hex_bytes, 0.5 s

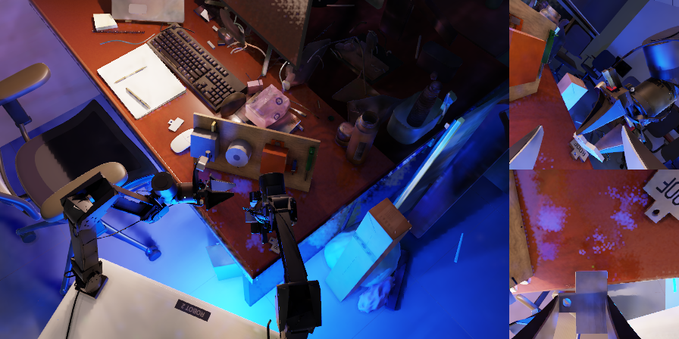R -3 1135 524, -29 90 33, 5 36 -93, 44. L -70 1087 575, 100 -7 4, -2 -66 -75, 73. Camera 1244, 0 86 51, 100 0 0

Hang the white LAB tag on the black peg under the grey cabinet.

8316DF71A9DA4C473DFFF7FD8129747527ED7B72F4
